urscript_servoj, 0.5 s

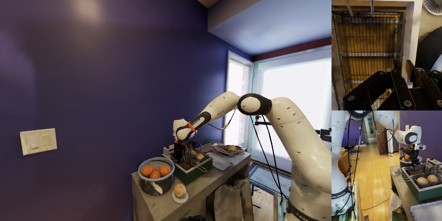R joints 3 28 4 -105 -2 133 18, 642 74 126, 0 1 -100, 16 99 1, 19. Camera 135 714 637, 70 -70 -12, -71 -71 -1
servoj([0.0451, 0.4837, 0.0702, -1.8281, -0.0434, 2.3161, 0.3127])
rq_move(199)

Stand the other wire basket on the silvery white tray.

servoj([0.0478, 0.4884, 0.0662, -1.8313, -0.0605, 2.3293, 0.3170])
rq_move(197)
